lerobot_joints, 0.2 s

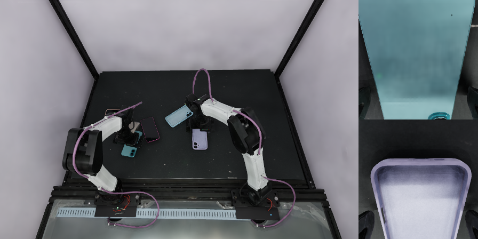R joints 36 122 90 -58 -1 35, 326 -74 22, -1 0 -100, 0 -100 0, 93. L joints -6 94 50 -47 0 6, 254 278 16, 0 0 -100, -21 -98 0, 93. Camera -156 -1 940, 52 3 -86, 1 -100 -3
{"right_j1.pos": 35.6, "right_j2.pos": 122.4, "right_j3.pos": 90.4, "right_j4.pos": -58.4, "right_j5.pos": -0.6, "right_j6.pos": 35.4, "right_grip.pos": 100, "left_j1.pos": -6.4, "left_j2.pos": 93.9, "left_j3.pos": 50.4, "left_j4.pos": -46.9, "left_j5.pos": 0.0, "left_j6.pos": 6.2, "left_grip.pos": 99}

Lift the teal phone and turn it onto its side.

{"right_j1.pos": 35.6, "right_j2.pos": 122.4, "right_j3.pos": 90.4, "right_j4.pos": -58.4, "right_j5.pos": -0.6, "right_j6.pos": 35.4, "right_grip.pos": 100, "left_j1.pos": -6.0, "left_j2.pos": 93.9, "left_j3.pos": 49.9, "left_j4.pos": -46.7, "left_j5.pos": 0.3, "left_j6.pos": 6.3, "left_grip.pos": 100}
